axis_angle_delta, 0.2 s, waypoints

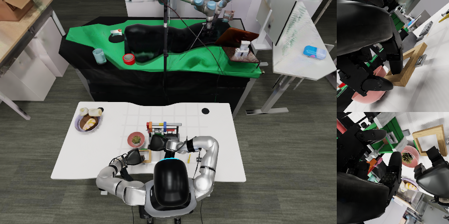R 275 51 171, 29 -1 -96, 8 100 2, 31, tips -9 67 128, 0 108 126, -44 50 62. L 276 183 44, 49 0 -87, 2 100 1, 14, tips -14 -77 124, -12 -100 123, -52 -47 58. Camera -146 11 1138, 57 -3 -82, -7 -100 -1

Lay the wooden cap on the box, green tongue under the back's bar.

right position: 0.0 0.0 0.0; rotation: -0.59 -0.71 0.38 0.1; gripper: 3.9; thumb: 0.0 0.1 0.0; index: 0.0 -0.1 0.0
left position: 0.1 -0.3 1.1; rotation: -0.84 -0.55 0.01 0.9; gripper: 0.0; index: 0.0 0.0 0.0
